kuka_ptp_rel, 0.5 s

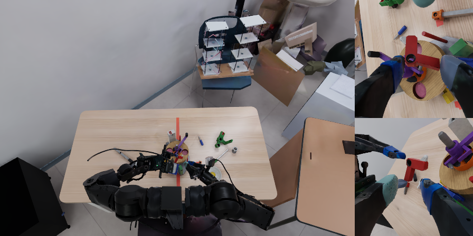R joints -16 51 -39 104 69 20 16, 224 -52 203, 67 73 -13, 44 -53 -72, 27. L joints -36 -53 69 114 2 -26 11, 246 6 194, 31 -72 -62, -76 20 -61, 36. Camera -131 -18 1224, 52 1 -86, -2 -100 -2

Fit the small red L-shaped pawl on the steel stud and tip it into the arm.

R: PTP_REL {A1 0.00, A2 -0.08, A3 -0.01, A4 -0.17, A5 -0.01, A6 0.20, A7 -0.13}
R: GRIP(27.0)
L: PTP_REL {A1 -4.61, A2 -1.24, A3 -0.25, A4 -9.19, A5 4.91, A6 -1.96, A7 -26.27}
L: GRIP(23.5)
